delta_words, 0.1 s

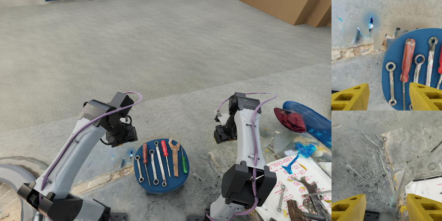R 269 615 373, 2 100 7, 98 -3 22, 42. L -153 567 338, 10 97 21, 96 -15 24, 41. Camera 837, 1 75 67, 100 -1 0

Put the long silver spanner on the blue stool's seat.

R right 0 open 1 L left 10 up 9 away 7 tipaway 3 cw 2 open 1
